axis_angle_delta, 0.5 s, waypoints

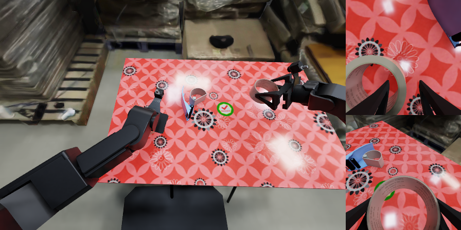R 562 -323 141, 60 60 -53, 70 -71 0, 82. L 485 71 50, 41 -15 -90, -35 -94 0, 45. Base. Camera 214 27 576, 49 -3 -87, -2 -100 2

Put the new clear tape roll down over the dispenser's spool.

right position: 0.0 0.0 0.0; gripper: 4.1
left position: 0.1 0.2 -0.4; rotation: 0.37 0.40 0.84 0.5; gripper: 0.0
base: 0.0 0.0 0.0
